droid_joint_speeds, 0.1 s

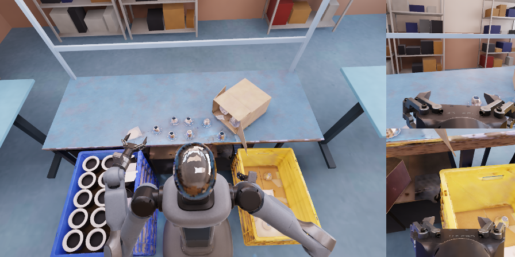R joints -119 37 32 130 61 -11 40, 265 -347 -53, 63 -13 -76, -18 -98 1, 86. L joints 95 -63 -73 -135 -40 34 25, 421 330 250, 94 -26 -23, -27 -96 -1, 103. Camera -197 -2 1298, 53 0 -85, -3 -100 -2

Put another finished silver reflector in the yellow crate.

[0.81, 0.32, -0.98, 0.21, -0.55, -0.46, 0.50, 0.16, 0.00, 0.00, 0.00, 0.00, 0.00, 0.00, 0.00, 0.00]
